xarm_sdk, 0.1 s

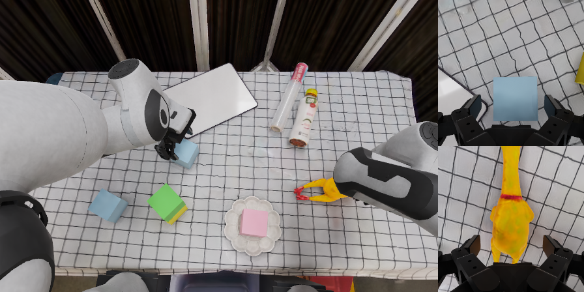R 358 -378 98, 0 0 -100, -95 -31 0, 85. L 441 128 100, -10 -26 -96, -93 37 0, 85. Camera 147 3 839, 37 2 -93, 7 -100 1
right.set_servo_cartesian([358.4, -377.9, 98.4, 179.9, 0.1, -72.1])
right.set_gripper_position(848)
left.set_servo_cartesian([440.9, 128.0, 100.0, -179.8, -16.3, -111.9])
left.set_gripper_position(848)

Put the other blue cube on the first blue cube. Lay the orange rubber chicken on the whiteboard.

right.set_servo_cartesian([358.3, -377.9, 98.4, 179.8, 0.2, -72.1])
right.set_gripper_position(849)
left.set_servo_cartesian([437.3, 128.9, 101.1, -180.1, -16.3, -111.7])
left.set_gripper_position(847)
